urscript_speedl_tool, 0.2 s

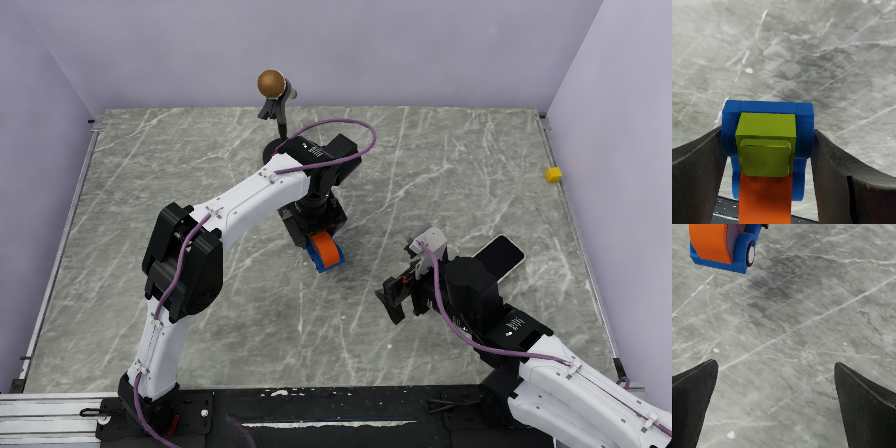R 126 840 386, -60 42 68, 76 3 65, 87. L -26 872 492, -10 97 21, 88 -2 48, 58. Camera 968, 2 86 51, 100 -2 0

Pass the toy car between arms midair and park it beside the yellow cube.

speedl(in_tool([0.001, -0.013, 0.036, 0.02, 0.00, -0.01]), a=5) # right
rq_move(0) # right
speedl(in_tool([-0.058, 0.046, -0.013, 0.08, 0.02, -0.31]), a=5) # left
rq_move(208) # left
